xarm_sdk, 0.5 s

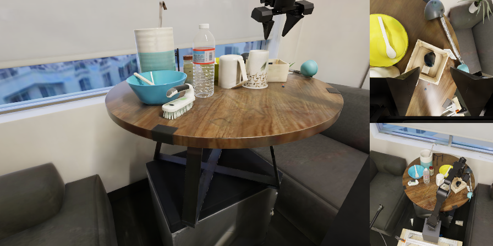R 439 -172 155, 27 -22 -94, -40 -91 10, 63. Camera 40 492 186, 74 -49 -46, -57 -82 -4
arm.set_servo_cartesian([438.9, -172.2, 155.3, 174.0, -19.5, -21.7])
arm.set_gripper_position(627)

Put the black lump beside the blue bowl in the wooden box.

arm.set_servo_cartesian([434.6, -171.2, 159.6, 174.6, -19.9, -22.0])
arm.set_gripper_position(640)
